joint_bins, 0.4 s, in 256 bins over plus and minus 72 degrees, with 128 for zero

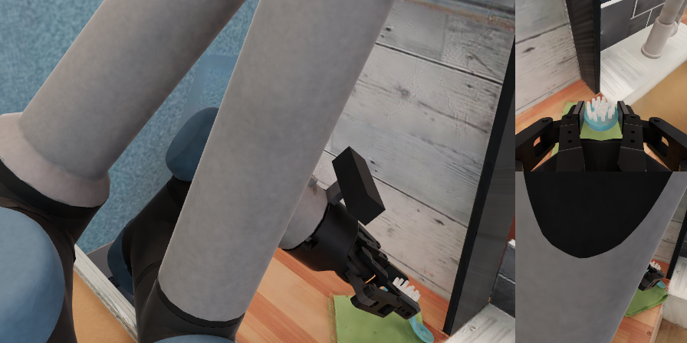R joints -207 -48 160 -248 -98 7, 389 -85 80, 58 -45 -68, -61 -79 1, 37. Camera -38 -342 538, 55 64 -54, 76 -65 0

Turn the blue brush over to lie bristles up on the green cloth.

127 118 129 153 131 130 0
